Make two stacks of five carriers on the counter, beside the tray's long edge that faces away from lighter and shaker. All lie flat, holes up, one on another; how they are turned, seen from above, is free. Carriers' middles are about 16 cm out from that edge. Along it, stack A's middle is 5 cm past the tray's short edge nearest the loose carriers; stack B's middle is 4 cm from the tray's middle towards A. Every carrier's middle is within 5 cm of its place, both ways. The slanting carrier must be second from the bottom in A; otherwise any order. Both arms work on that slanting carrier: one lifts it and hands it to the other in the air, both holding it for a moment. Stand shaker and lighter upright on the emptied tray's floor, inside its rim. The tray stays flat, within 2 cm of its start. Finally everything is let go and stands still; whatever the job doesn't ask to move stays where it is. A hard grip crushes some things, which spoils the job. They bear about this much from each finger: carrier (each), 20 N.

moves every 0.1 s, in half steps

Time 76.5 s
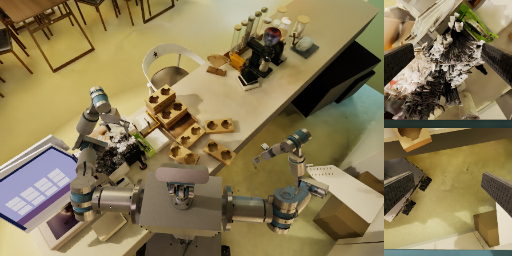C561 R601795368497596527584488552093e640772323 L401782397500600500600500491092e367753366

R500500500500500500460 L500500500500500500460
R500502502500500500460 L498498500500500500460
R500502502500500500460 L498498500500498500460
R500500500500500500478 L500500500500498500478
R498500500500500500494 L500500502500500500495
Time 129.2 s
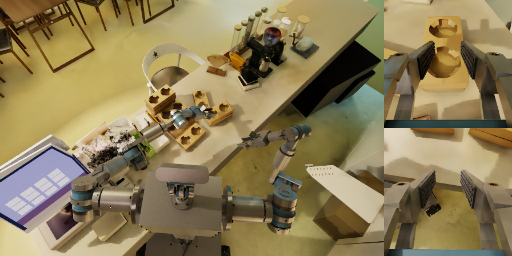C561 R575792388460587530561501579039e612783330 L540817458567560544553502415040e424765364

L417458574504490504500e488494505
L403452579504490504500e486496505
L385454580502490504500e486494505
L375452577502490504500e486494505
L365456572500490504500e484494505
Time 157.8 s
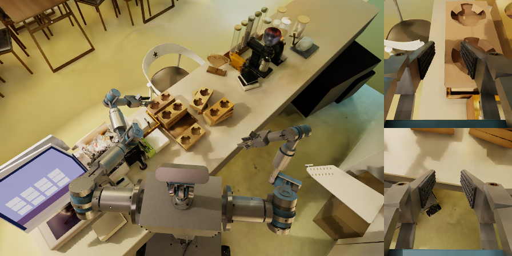C561 R575792388460587530561501579039e612783330 L434823483554566553570501428039e422755367

L502516502
L502516502
L502514502
L502512502e486516497
L500506502500502500495e488514497
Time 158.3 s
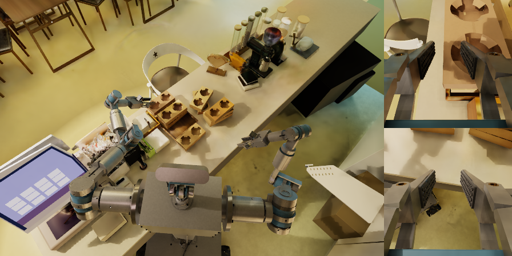C561 R575792388460587530561501579039e612783330 L435827483554566553570500428039e420757366

L500504498500502500495
L498500500500500500492
L500500500500500500492
L500500500500500500492
L502500500500500500492
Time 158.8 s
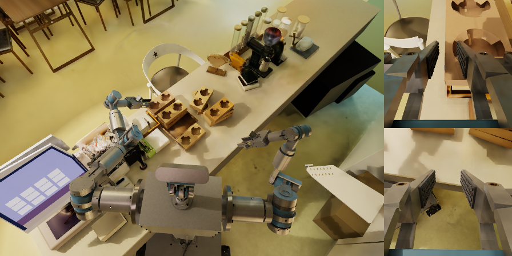C561 R575792388460587530561501579039e612783330 L434827483554566552570500428026e419758366

L500500500500500500492
L500500500500500500492
L500500500500500500492
L500500500500500500492
L500500500500500500494
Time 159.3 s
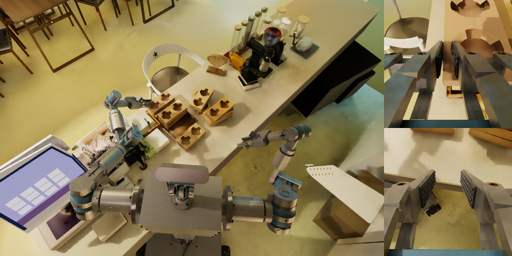C561 R575792388460587530561501579039e612783330 L434827483554566552570500428013e419758366

hold
hold
hold
L500488500
L500476500
L500472500
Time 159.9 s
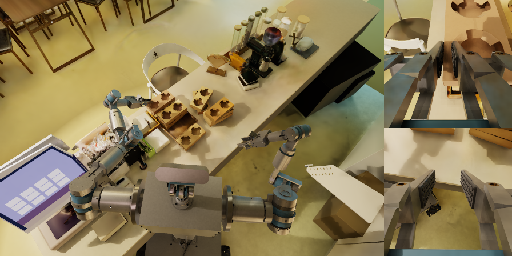C561 R575792388460587530561501579039e612783330 L434824483554566553570500428011e420758366

L502476500
L502486502
L500496500e496510496
Le494512496
hold
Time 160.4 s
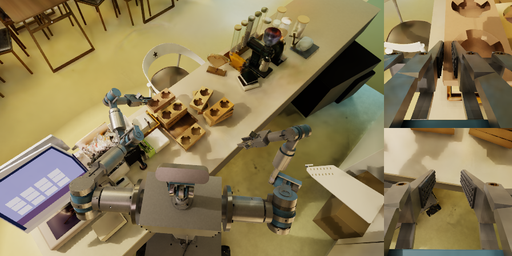C561 R575792388460587530561501579039e612783330 L434821484554566553569501428011e420758366

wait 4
L502500502e500500500
L505496508498498500500e500500500
L507492514498496502500e498500500
L514488521498496504500e500500500
L518486525498494506500e498500502
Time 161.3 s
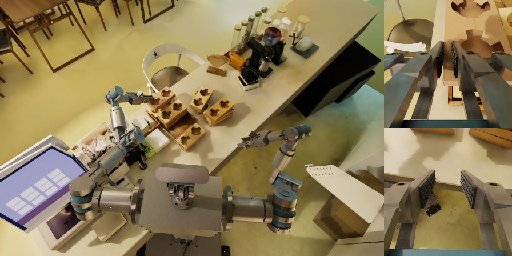C561 R575792388460587530561501579039e612783330 L436819487551568553572501430011e419757367

L524482528498492506500e498500502
L532482532498492506500e496498504
L540480533498492506500e496494506
L548478533498490506500e498494506
L556478532500490506500e498494506
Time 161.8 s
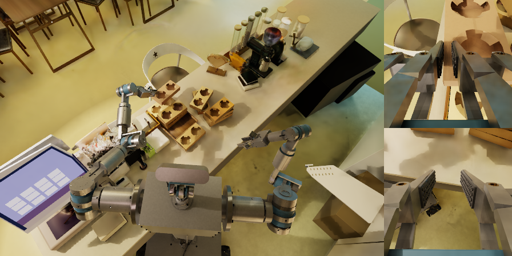C561 R575792388460587530561501579039e612783330 L446813496542571556578503438011e419757368

L566480529500492506500e498494506
L574482523502492504500e501492508
L578484518504490504500e506496504
L583488512502492502500e506492506
L589494506504494502500e507490508
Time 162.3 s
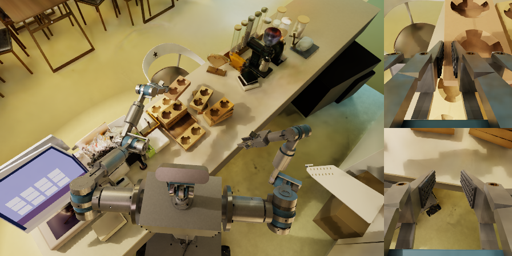C561 R575792388460587530561501579039e612783330 L465810500536571560583504445011e420755369

L590498502504494500500e508494505
L590504496504494498500e510492505
L585508488504496498500e510494503
L585512484504498498500e510496501
L579516480504498498500e512494501
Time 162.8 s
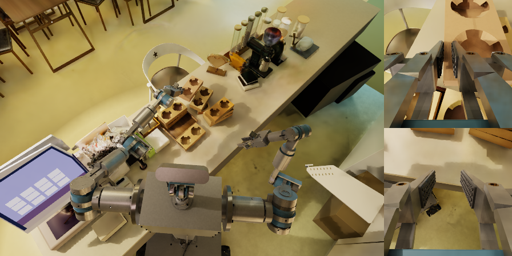C561 R575792388460587530561501579039e612783330 L488810499535568565586504450011e422753370

L573516479504498498500e512496501
L565518477502500496500e510496501
L555518478e510496499
L545518479500500496500e510498499
L537514481e506500500
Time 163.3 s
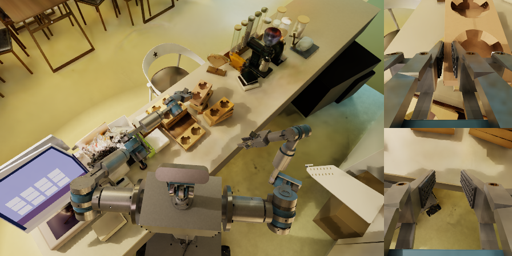C561 R575792388460587530561501579039e612783330 L504814493536566566587501451011e425752370

L525512486e504500500
L514508493e502500500
L506502498e498502500
hold
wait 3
L500512500502500498500
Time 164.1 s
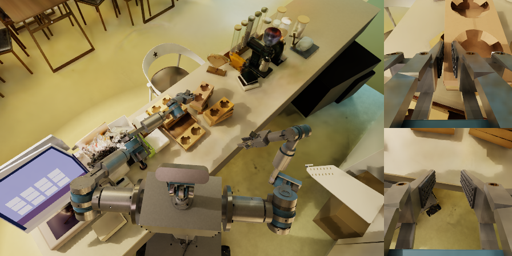C561 R575792388460587530561501579039e612783330 L508816491537566566587501451011e426752370

L502524500
L502522498
L500512500
L500510500500500500510
L500510500500500500510
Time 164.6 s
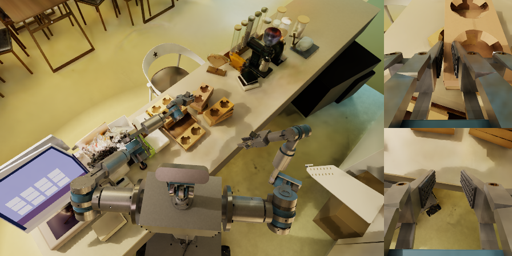C561 R575792388460587530561501579039e612783330 L508821491537565566587500451015e426753370

L500504500500500500528e494494504
L500500500500500500522e494494504
L500502500500500500514
hold
hold
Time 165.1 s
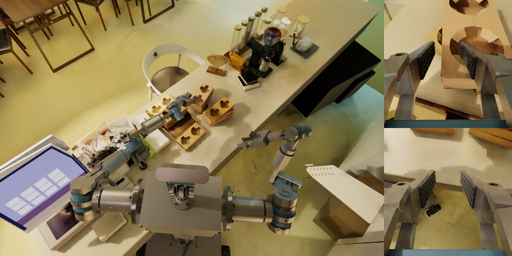C561 R575792388460587530561501579039e612783330 L508822490537565566587499451039e426753370

hold
hold
L498488498
L498476496
L496474494
L496474494
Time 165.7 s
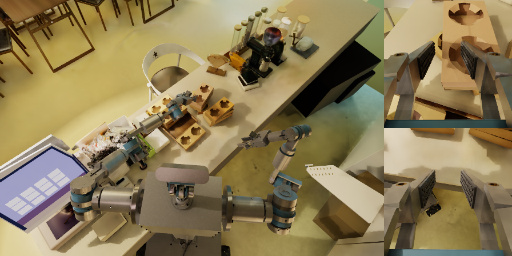C561 R575792388460587530561501579039e612783330 L508816490538565566587500451039e424753371

L496476496
L498486498
L498484498
L500476498
L500472500
